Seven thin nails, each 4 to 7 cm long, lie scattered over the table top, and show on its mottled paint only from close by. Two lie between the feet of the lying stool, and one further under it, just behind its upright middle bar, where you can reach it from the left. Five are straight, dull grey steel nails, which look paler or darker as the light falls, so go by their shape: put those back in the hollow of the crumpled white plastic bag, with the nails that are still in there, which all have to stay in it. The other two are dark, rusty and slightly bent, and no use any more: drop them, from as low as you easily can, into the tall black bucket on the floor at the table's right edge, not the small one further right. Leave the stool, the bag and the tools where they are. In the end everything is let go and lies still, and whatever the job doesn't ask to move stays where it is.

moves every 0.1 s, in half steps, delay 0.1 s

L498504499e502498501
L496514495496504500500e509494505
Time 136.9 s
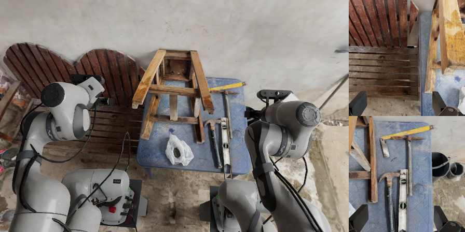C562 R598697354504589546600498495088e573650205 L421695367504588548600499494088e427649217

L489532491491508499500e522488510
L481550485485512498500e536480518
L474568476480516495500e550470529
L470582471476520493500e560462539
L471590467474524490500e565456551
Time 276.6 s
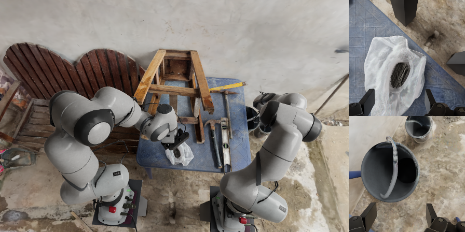C562 R668815413505598519542515411070e616671334 L506783345514597483422500437071e434630315

hold
hold
hold
hold
hold
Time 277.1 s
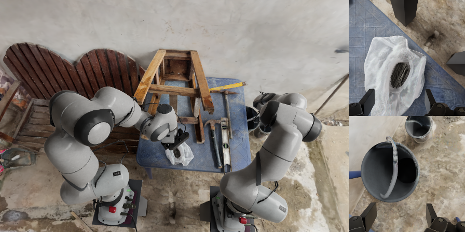C562 R668815413505598519542515411070e616671334 L506783345514597483422500437071e434630315

hold
hold
hold
hold
hold
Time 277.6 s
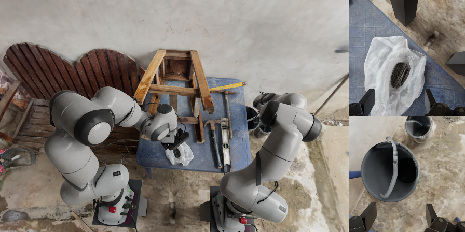C562 R668815413505598519542515411070e616671334 L506783345514597483422500437071e434630315

done
